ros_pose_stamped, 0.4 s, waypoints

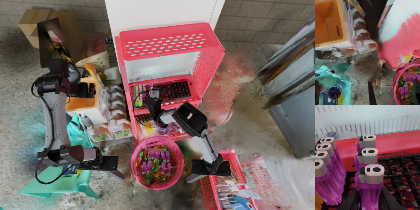R 430 38 48, 93 17 -32, 14 -99 -10, 21. L 272 347 303, 47 -2 -88, -2 -100 1, 98. Camera -161 -19 981, 48 2 -88, 4 -100 0
right_pose: {position: {x: 0.4295, y: 0.0382, z: 0.0478}, orientation: {x: -0.812, y: -0.030, z: -0.578, w: 0.080}}
right_gripper: {position: 0.0210}
left_pose: {position: {x: 0.2717, y: 0.3468, z: 0.3032}, orientation: {x: 0.970, y: -0.008, z: 0.243, w: 0.009}}
left_gripper: {position: 0.0981}

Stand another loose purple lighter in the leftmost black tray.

right_pose: {position: {x: 0.4325, y: 0.0417, z: 0.0491}, orientation: {x: -0.809, y: -0.029, z: -0.582, w: 0.079}}
right_gripper: {position: 0.0147}
left_pose: {position: {x: 0.2719, y: 0.3467, z: 0.3035}, orientation: {x: 0.970, y: -0.008, z: 0.243, w: 0.009}}
left_gripper: {position: 0.0982}
